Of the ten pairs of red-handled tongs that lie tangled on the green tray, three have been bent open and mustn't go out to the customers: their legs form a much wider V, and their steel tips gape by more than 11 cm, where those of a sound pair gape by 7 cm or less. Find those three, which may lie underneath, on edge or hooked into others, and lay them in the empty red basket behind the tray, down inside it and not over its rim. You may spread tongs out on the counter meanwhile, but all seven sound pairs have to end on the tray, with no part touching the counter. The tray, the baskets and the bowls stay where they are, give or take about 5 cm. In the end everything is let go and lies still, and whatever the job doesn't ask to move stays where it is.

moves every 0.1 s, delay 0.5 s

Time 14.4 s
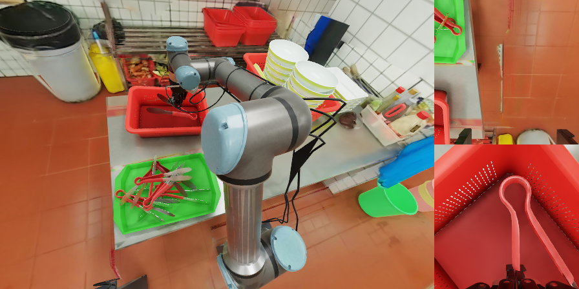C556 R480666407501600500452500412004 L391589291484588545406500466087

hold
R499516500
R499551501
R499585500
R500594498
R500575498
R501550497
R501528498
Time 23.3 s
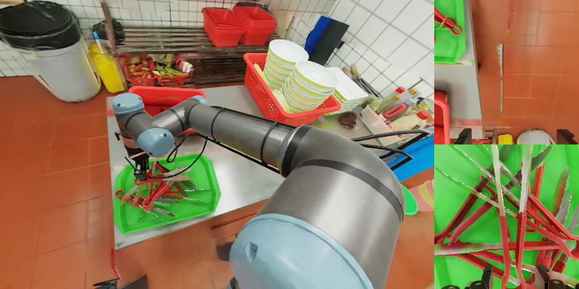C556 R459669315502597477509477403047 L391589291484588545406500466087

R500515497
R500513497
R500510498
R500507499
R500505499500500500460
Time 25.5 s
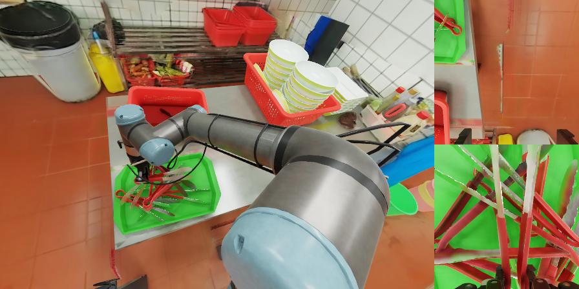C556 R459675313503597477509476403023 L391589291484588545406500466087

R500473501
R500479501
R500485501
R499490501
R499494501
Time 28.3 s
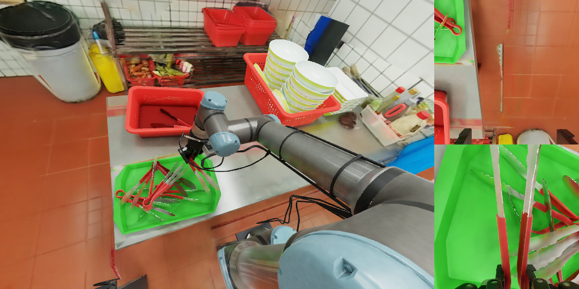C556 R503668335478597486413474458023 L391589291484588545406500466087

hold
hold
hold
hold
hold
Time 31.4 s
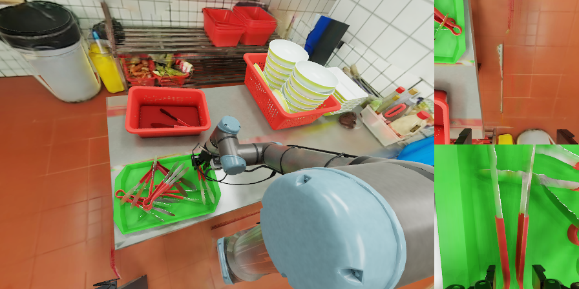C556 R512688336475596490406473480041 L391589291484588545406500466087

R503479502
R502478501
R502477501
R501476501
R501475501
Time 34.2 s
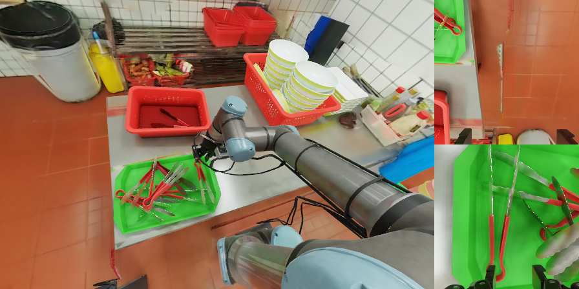C556 R510668336477597489411475463042 L391589291484588545406500466087

R453496466506433498500
R452495463505432499500
R452495460504431499500
R452495458503431499500
R453495457503432498500
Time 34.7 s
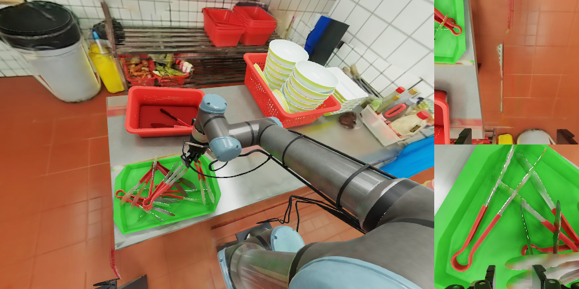C556 R499666329486598485443480420042 L391589291484588545406500466087

R455495456502434498500
R458495456502437498500
R462496458501441498500
R466496460500446498500
R470497463500452498500
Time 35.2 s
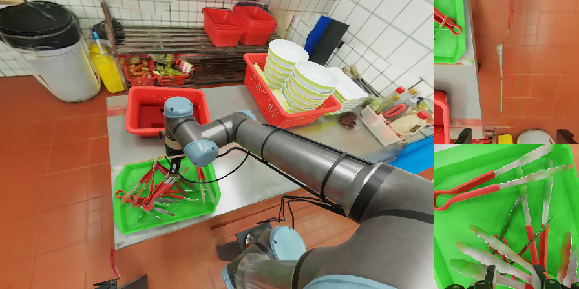C556 R484665318499599485510485402042 L391589291484588545406500466087

R475497468499459498500
R480498473499467499500
R486498480499476499500
R491499487500485499500
R495500492500491499500
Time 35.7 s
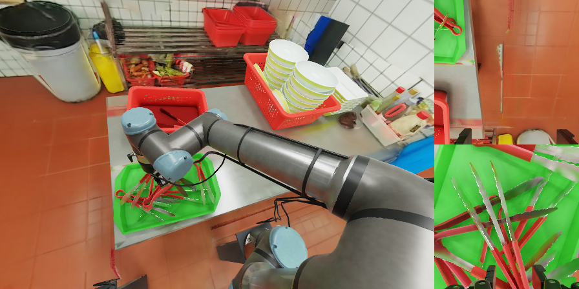C556 R473664305509599489566486426042 L391589291484588545406500466087

R497500496500496500500
R499500498
hold
hold
hold
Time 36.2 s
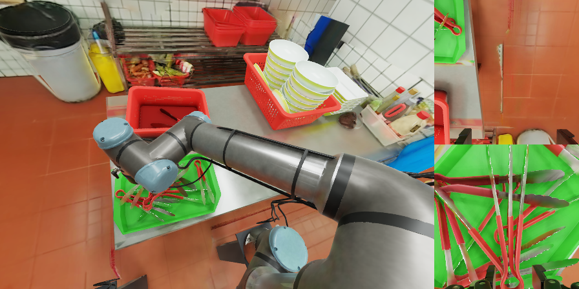C556 R468663299513599492584485447042 L391589291484588545406500466087

R500506499500500500506
R501512498500500500506
R502518497500499499506
R502517498500500499506
R502519498500500499506
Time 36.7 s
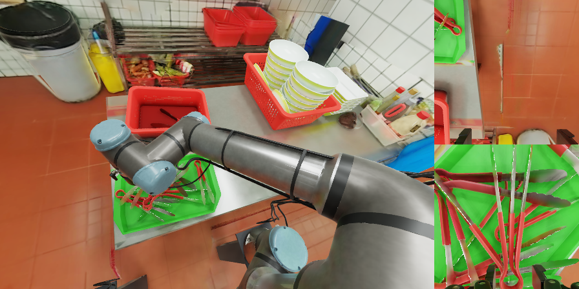C556 R467663298513599492584485449042 L391589291484588545406500466087

R503520498
R503522498
R503519498
R503520499
R503520499
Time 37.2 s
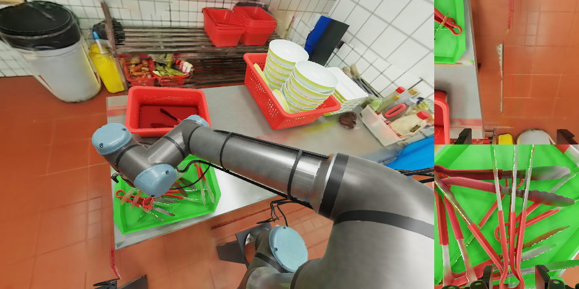C556 R468667298513599492585485449048 L391589291484588545406500466087

R503518499
R503515499
R502511500
R502508500
R501505500500500500460
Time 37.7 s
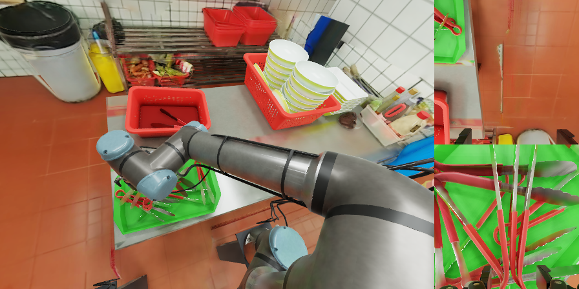C556 R468672297513599492585485449050 L391589291484588545406500466087

R501503500500500500460
R501502500500500500460
R501502500
R501502500500500500460
R501501501500500500473
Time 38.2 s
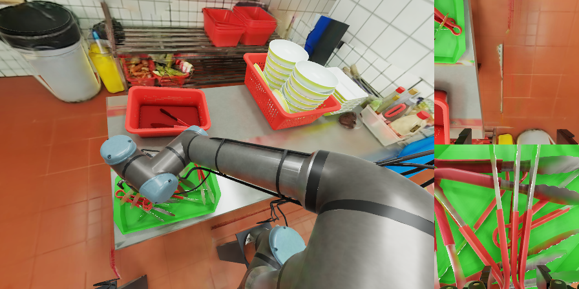C556 R469676297513599492585485449050 L391589291484588545406500466087

R501501501500500500480
R501501501500500500480
R501494500500500500480
R500488500
R500482500
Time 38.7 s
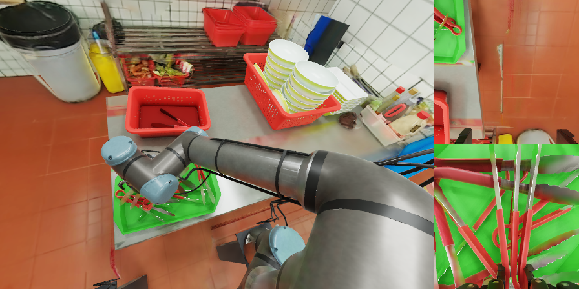C556 R469676297513599492585485449021 L391589291484588545406500466087

R499481500
R499479501
R500478500
R500476500
R500474500
R499473501
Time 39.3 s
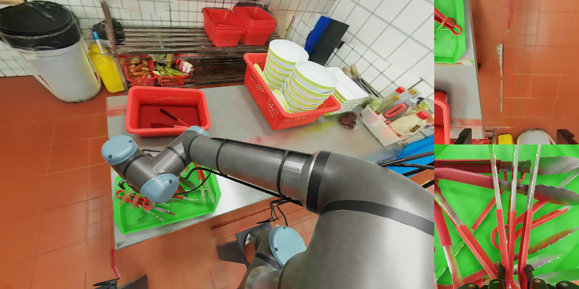C556 R469674297513599492585484449020 L391589291484588545406500466087

R499473501
R499473501
R499479501
R499485500
R499491500
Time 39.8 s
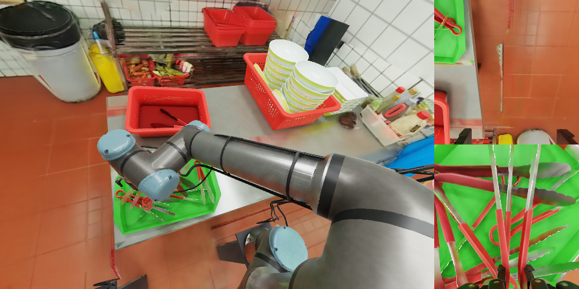C556 R469668297513599492585484449020 L391589291484588545406500466087

R499494500
R499496500
R499497500
R499497500
R500498500
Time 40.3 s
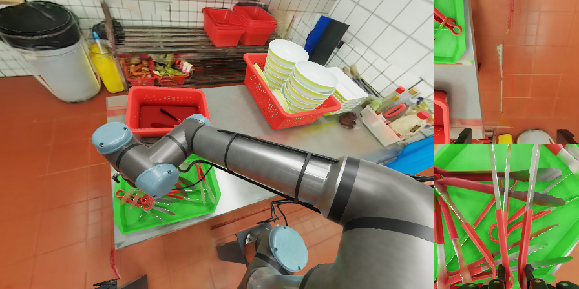C556 R469663297513599492585484449020 L391589291484588545406500466087

hold
hold
hold
hold
hold
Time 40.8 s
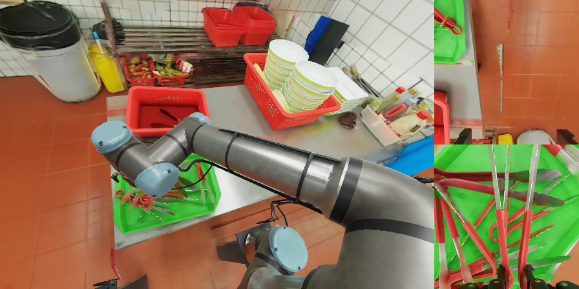C556 R469662297513599492585485449020 L391589291484588545406500466087

R501501501500501500490
R503501504500505500490
R506502509500511500490
R510502515500519500490
R514503520501527501490
R519503526501534501490
R523504530501541501490
R527504534500548501490
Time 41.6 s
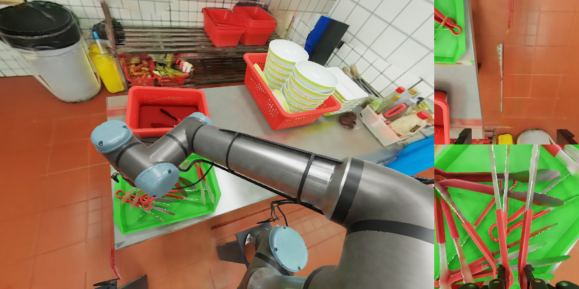C556 R470662297513599492584485448020 L391589291484588545406500466087

R531504537500553501490
R534505539499558500490
R537505541499562500490
R540505541498565500490
R542505540498567500490
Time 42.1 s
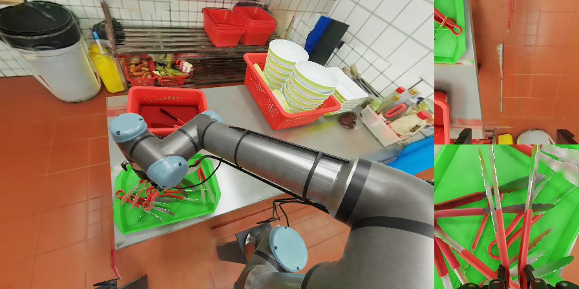C556 R475663304509599489562486423020 L391589291484588545406500466087

R543506539497568500490
R543506537497568500490
R543506536496567500490
R543505533495566500490
R542505531495564500490
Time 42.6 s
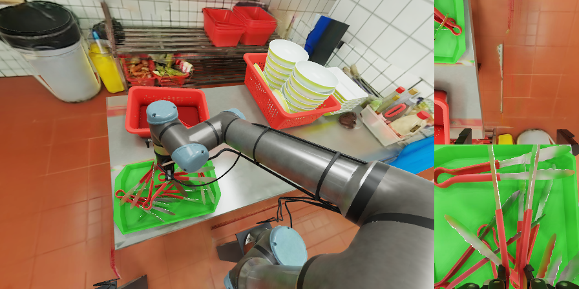C556 R486664316501599485505485401020 L391589291484588545406500466087

R540504528494560500490
R538504525494556500490
R534504522494551500490
R530503518495545501490
R526503515496538501490
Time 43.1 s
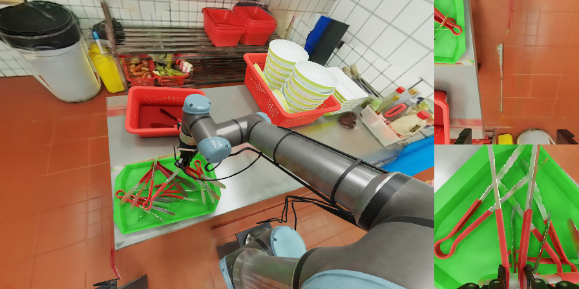C556 R499666327490598485440481422020 L391589291484588545406500466087

R521502512496530501490
R515502509497522501490
R510501506498514500490
R505501503499508500490
R503500502500504500490
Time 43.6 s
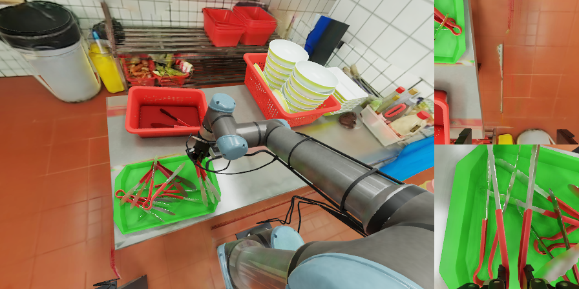C556 R509667334482597487408478466020 L391589291484588545406500466087

hold
hold
hold
hold
hold
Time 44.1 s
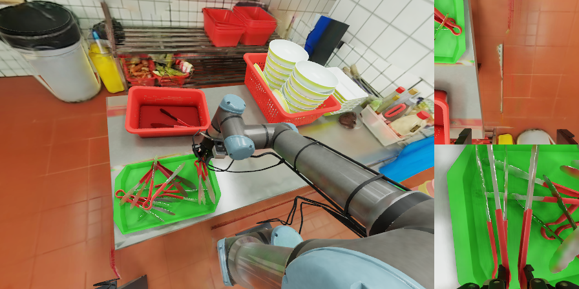C556 R513667336479597488404477484020 L391589291484588545406500466087

R499506500
R499511500
R500516500
R500520499
R500522499
R500523499
R500523499
R500523500
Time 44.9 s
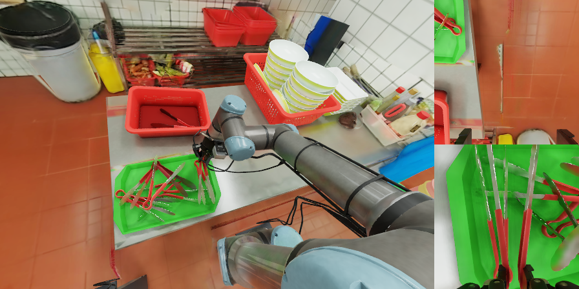C556 R513669336479597489404477485019 L391589291484588545406500466087

R500523500
R500523500
R500523500
R500523499
R500518499499500500519
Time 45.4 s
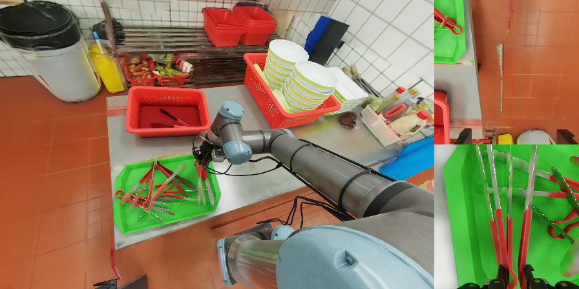C556 R513675336479597489404477485019 L391589291484588545406500466087

R500512499499500500519
R500507499499500500519
R500503500500500500519
R501495501500500500518
R502489501
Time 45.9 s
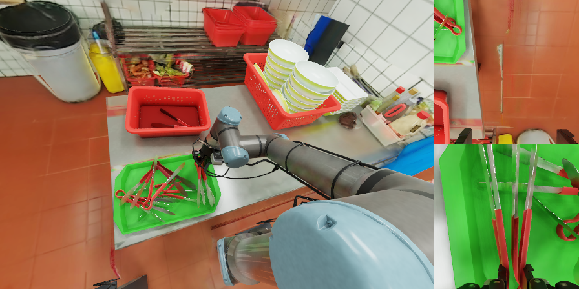C556 R513682336479597489404477485019 L391589291484588545406500466087

R504483502
R504478503
R505476503
R505477503
R504476502
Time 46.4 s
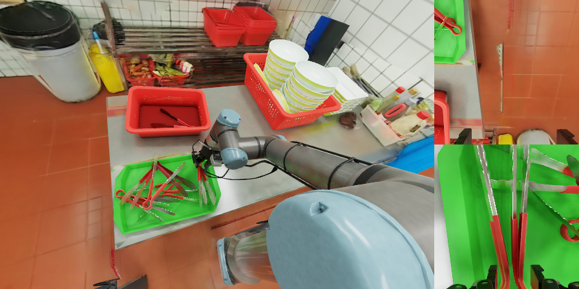C556 R513683336479597488404477485038 L391589291484588545406500466087

R503476502
R502475501
R501475501
R501475501
R501474501
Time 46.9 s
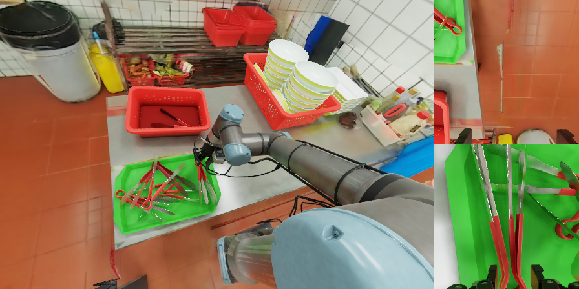C556 R514676337479597488404477485038 L391589291484588545406500466087

R501477501
R501483501
R501489500
R500494500
R500497500
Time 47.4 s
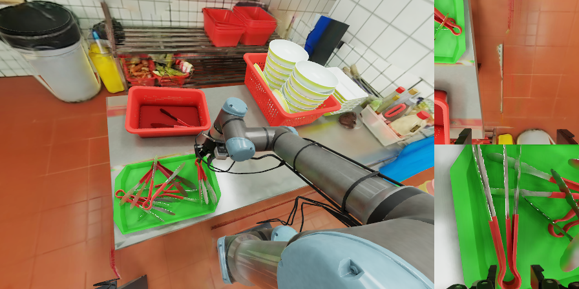C556 R515669337478597488404477485038 L391589291484588545406500466087

R500498500
hold
hold
hold
R497500499499500499500
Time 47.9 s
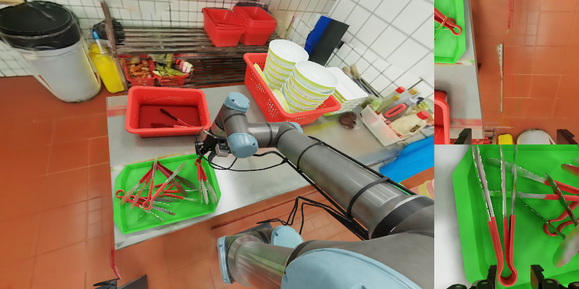C556 R515666337478597488404477485038 L391589291484588545406500466087

R488500497499501497500
R474501493498501493500
R458503487497502489500
R441504480498503485500
R426506471499503482500
R414507462502504480500
R406509453505504479500
R402510446508504480500
R405510440511504482500
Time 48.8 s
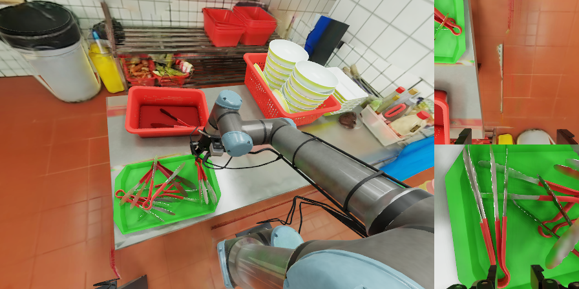C556 R508665335485598487402483486038 L391589291484588545406500466087

R413510439512503485500
R426510443511503488500
R445508454509502492500
R464506469506501495500
R479504481504501497500
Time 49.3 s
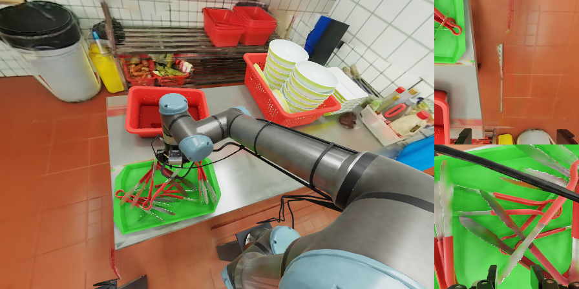C556 R481667323505599491401504490038 L391589291484588545406500466087

R490503490
R495503495
R498502498
R499502499
hold
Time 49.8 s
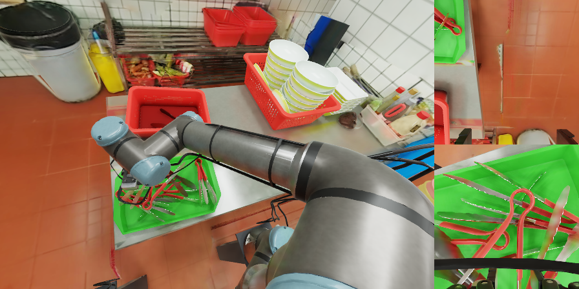C556 R463669309515599500401515493038 L391589291484588545406500466087

hold
hold
hold
hold
hold
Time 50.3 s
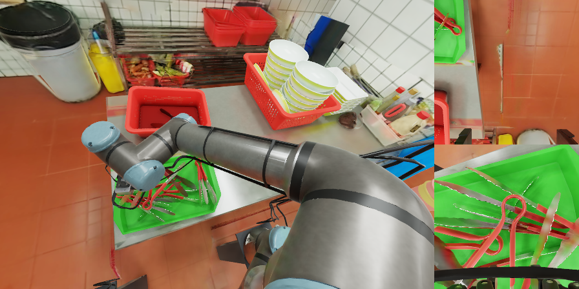C556 R462669308516599501401516493038 L391589291484588545406500466087

R501506500499500501483
R502512499499500501483
R503513498499500501483
R503517498
R504519499500500500488
R504519499
R504521500
R504522500
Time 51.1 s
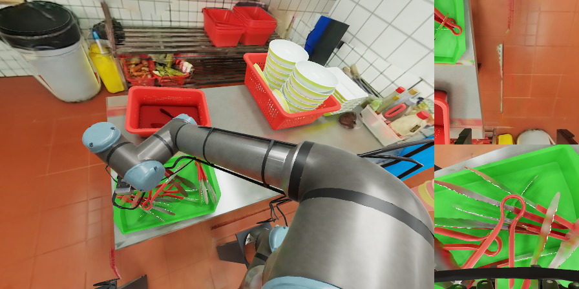C556 R462671308515599501401515493026 L391589291484588545406500466087

R504523500
R504520500
R504518500
R503514500
R503511500
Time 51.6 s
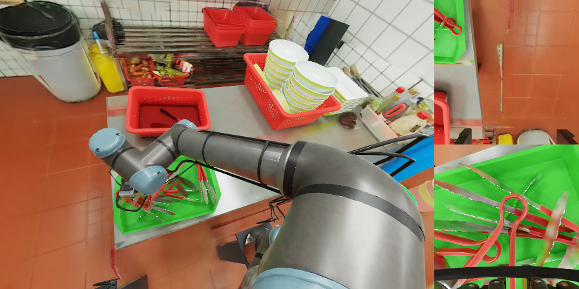C556 R463677307515599501401515493019 L391589291484588545406500466087

R502508500
R502505500
R502503500500500500482
R501502500500500500482
R501502500500500500482
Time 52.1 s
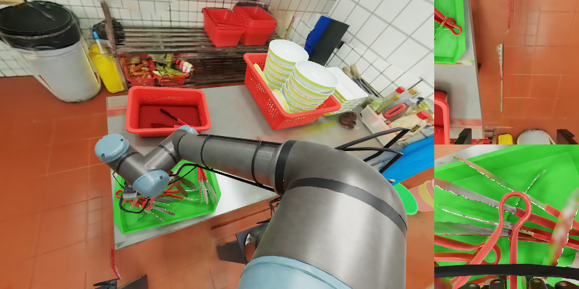C556 R464682307515599501401515493019 L391589291484588545406500466087

hold
R501501500500500499489
hold
R501501500
hold
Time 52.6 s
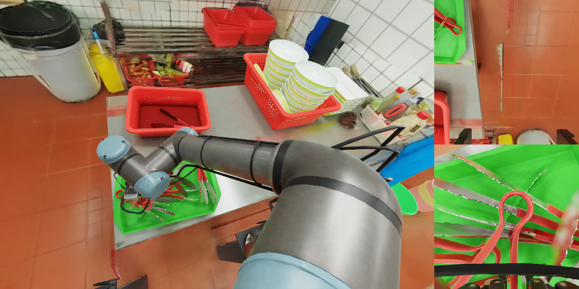C556 R464683307515599501401515494012 L391589291484588545406500466087

R500494500
R499488500
R499482501
R499479501
R499477501
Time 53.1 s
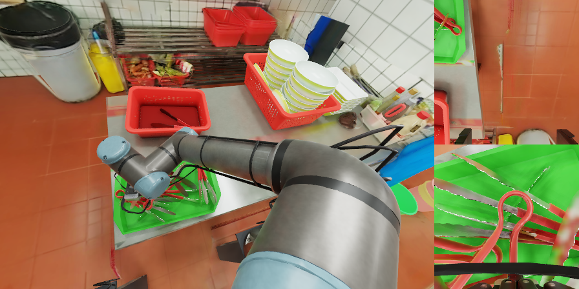C556 R464683307516599501401516493001 L391589291484588545406500466087

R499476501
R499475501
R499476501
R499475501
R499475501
